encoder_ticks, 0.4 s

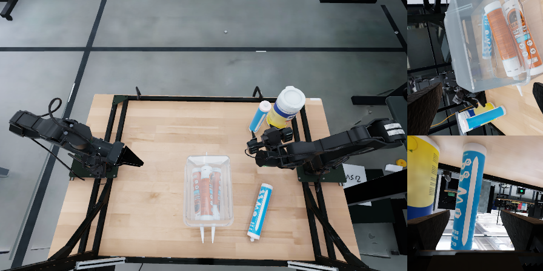R joints 6 73 30 -23 66 55, 136 -230 125, 89 25 -38, -32 94 -14, 79. L joints -18 32 44 -38 -4 94, -64 228 281, -25 -87 -42, 19 38 -91, 79. Camera -243 14 920, 40 1 -92, 2 -100 0
2116,2883,2385,1790,2804,2679,79,1840,2411,2554,1621,2003,3116,79

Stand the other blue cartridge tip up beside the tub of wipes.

2281,2938,2488,1511,2710,2587,80,1840,2411,2554,1621,2003,3116,79
